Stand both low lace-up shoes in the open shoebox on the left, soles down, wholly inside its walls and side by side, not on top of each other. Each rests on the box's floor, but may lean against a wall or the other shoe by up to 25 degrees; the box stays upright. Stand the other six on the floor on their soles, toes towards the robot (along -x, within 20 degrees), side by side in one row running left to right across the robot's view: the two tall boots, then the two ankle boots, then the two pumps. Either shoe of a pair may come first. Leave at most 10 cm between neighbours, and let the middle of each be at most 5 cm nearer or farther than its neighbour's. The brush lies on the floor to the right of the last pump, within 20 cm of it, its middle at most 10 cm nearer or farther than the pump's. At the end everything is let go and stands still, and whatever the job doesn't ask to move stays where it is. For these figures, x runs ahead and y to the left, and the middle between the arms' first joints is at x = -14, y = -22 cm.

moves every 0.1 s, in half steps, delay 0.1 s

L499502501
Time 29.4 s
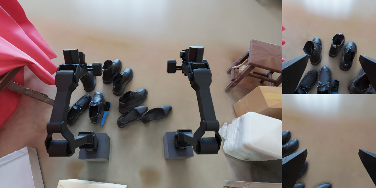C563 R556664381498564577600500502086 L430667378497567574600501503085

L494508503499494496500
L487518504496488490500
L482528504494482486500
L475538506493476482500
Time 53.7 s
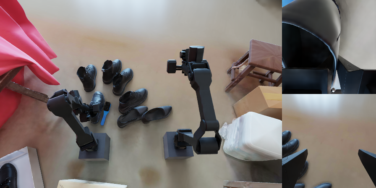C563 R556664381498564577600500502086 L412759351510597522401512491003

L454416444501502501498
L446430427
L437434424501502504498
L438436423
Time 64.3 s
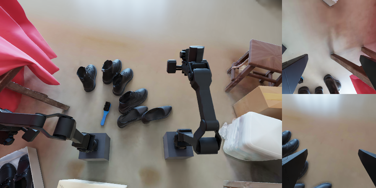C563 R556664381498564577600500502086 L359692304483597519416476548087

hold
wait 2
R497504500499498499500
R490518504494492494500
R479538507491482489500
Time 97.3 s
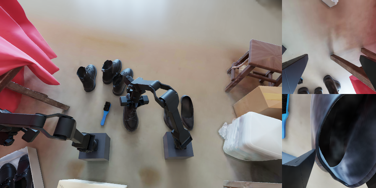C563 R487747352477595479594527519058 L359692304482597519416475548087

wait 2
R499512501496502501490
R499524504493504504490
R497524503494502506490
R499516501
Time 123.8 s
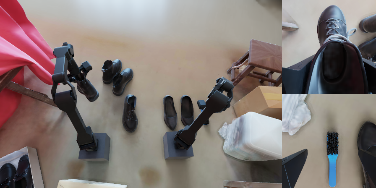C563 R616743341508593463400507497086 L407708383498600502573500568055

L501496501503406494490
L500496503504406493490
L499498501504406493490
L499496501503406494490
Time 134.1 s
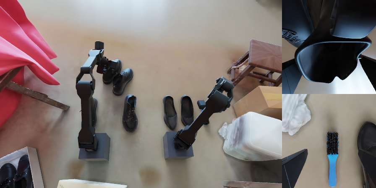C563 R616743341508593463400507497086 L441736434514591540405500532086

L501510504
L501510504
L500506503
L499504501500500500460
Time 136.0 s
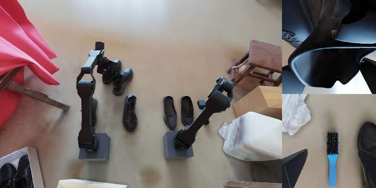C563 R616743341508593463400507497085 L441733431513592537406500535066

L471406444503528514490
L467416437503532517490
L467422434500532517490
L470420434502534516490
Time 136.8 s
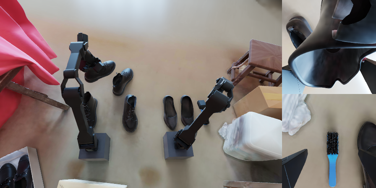C563 R616743341508593463400507497085 L428700408512594532433484573066

L470420434500534514490
L470420434500534514490
L468420435503534514490
L468420435503534514490
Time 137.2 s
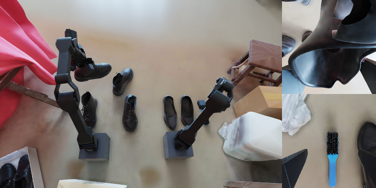C563 R616743341508593463400507497085 L422687397512595529451480585066

L470420434502534513490
L481450459501520507490
L496480484503508503490
hold
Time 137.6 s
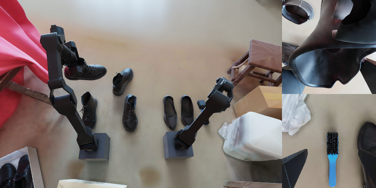C563 R616743341508593463400507497085 L417675387512595528469477592066

L501496501
L500494500
L501492499
L501496499
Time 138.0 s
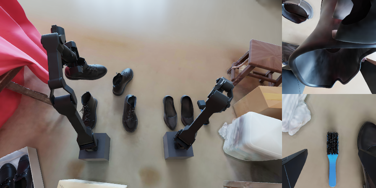C563 R616743341508593463400507497085 L417675387512595528469477592066

hold
hold
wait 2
L501502501499502501490
L507512501496508501490
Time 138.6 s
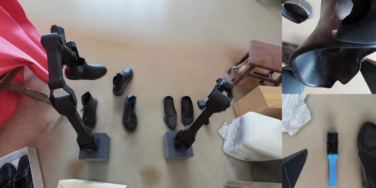C563 R616743341508593463400507497085 L417675387512595528469476592066

L514526500493518504490
L521542498490528507490
L527554498487538507490
L532562495487546507490
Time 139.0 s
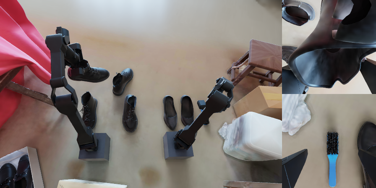C563 R616743341508593463400507497085 L421682387513597521488481597066

L538570490485552507490
L541576484483558509490
L544582478482562507490
L545584471480566506490
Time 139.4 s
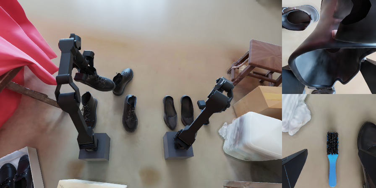C563 R616743341508593463400507497085 L430696383514599504527492596066

L545584466480570503490
L545582460480570503490
L539580454480570500490
L538576450480568497490
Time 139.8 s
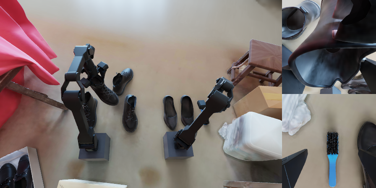C563 R616743341508593463400507497085 L439712375511598485569503572066

L533572446479566496490
L529564445480562495490
L523556445482556493490
L519548449483550495490
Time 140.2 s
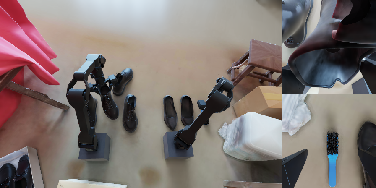C563 R616743341508593463400507497085 L444723366507595471592505540066

L517542455484544496490
L511532460486536494490
L507524470490524496490
L503514480494514497490
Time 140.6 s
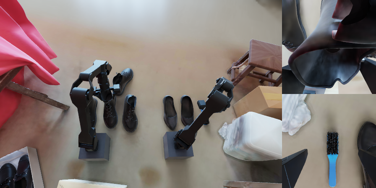C563 R616743341508593463400507497085 L447730358502592461599503512066

L501506490496506499490
L499502496
hold
hold
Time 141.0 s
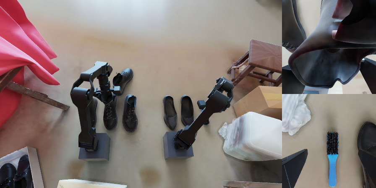C563 R616743341508593463400507497085 L447731357501591460600502508066

L500502497
L500502497
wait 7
L497512500500502500490
L497524500500506497490
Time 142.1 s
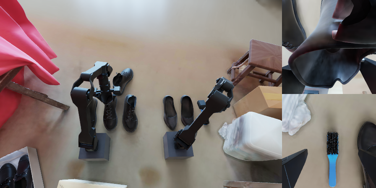C563 R616743341508593463400507497085 L447732356501591459600502508066

L499520499
L499518499500506497490
L499518501500508497490
L499518501
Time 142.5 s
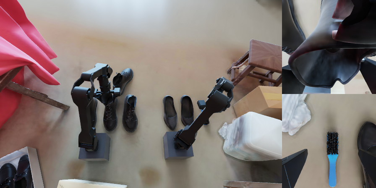C563 R616743341508593463400507497085 L447736356501591459600501504066

L500512500
L500506497500500500521
L499502499500500500521
L500502500499500501520
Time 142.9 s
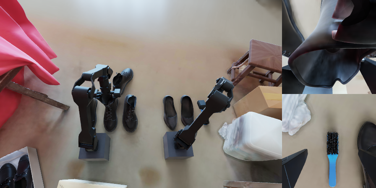C563 R616743341508593463400507497085 L447738356501591459600499502075

hold
hold
hold
hold
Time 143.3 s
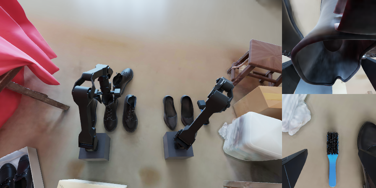C563 R616743341508593463400507497085 L447737356501591458600500502086

hold
L499464499506500500500
L499428496508500500500
L501410507511500500500
L502410516511500500500
L506424540511500503500
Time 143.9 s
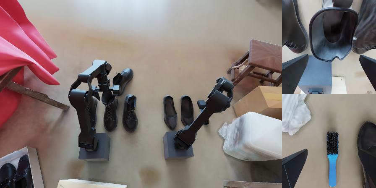C563 R616743341508593463400507497085 L447724357501593464600500502086

L509436559511502503500
L506466542506502503500
L502488513
hold
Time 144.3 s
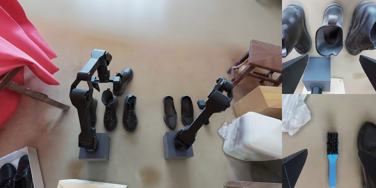C563 R616743341508593463400507497085 L448714366499595469600501502086

hold
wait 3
L504510524506506500500
L519530580523524503500
L541552644541546509500
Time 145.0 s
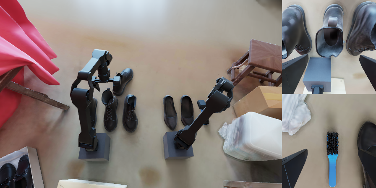C563 R616743341508593463400507497085 L449716369498596471600502498086

L565562685555558515500
L580560687557558516500
L578546658548548516500
L556526600531532511500
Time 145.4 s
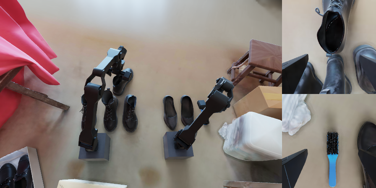C563 R616743341508593463400507497085 L464730406485598514590519460086

L524510541513514504500
L504502510
hold
hold
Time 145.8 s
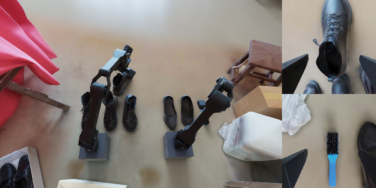C563 R616743341508593463400507497085 L466732411484597520587523456086

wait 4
L500510503
L497522506
L496530507
L497522506
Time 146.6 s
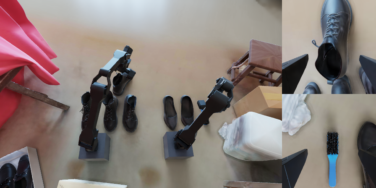C563 R616743341508593463400507497085 L466734412484597520587523456086

L497522506
L497524506
L497526506
L499522504
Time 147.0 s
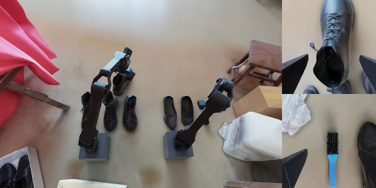C563 R616743341508593463400507497085 L466739413484597519587523457086

L496520504
L497518503
L497518503
L499516504
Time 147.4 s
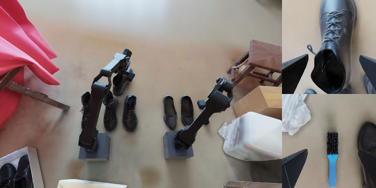C563 R616743341508593463400507497085 L465743413484597519587523457086

L499514504
L499512504
L497510503
L499510501
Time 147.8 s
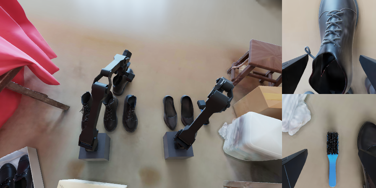C563 R616743341508593463400507497085 L465745414484597519587523457086

L499510501
L499510501
L499510501
L497508503
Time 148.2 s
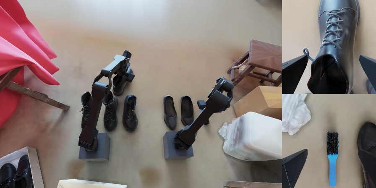C563 R616743341508593463400507497085 L464747414484597519587523457086

L500510503
L499510501
L499510501
L497510503
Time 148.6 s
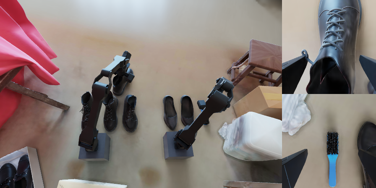C563 R616743341508593463400507497085 L464749415484597519587523457086

L499510501
L499508501
L499506501501500501460
L500504500500500500460
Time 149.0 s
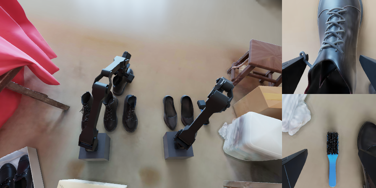C563 R616743341508593463400507497085 L464750415484597519587523457079

L500500500500500500460
L499502501500500500460
L499502501500500500460
L500500500500500500460
